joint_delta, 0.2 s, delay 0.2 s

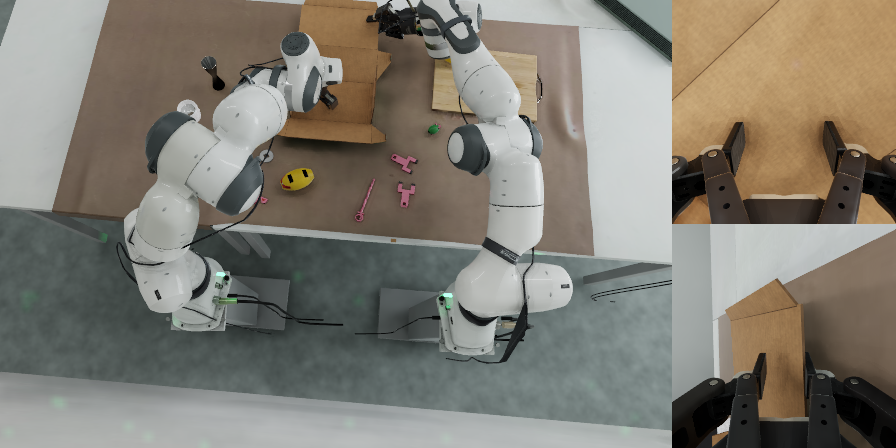R joints 6 64 13 -52 61 133 -18, 837 -55 62, 28 84 -47, -1 -49 -87, 35. L joints -66 27 35 -114 -33 148 33, 580 82 11, 18 -15 -97, -65 -76 0, 65. Camera -141 -8 1182, 26 1 -97, 8 -100 1

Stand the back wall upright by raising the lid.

R439421551402510418268493 L498499501497502496498501
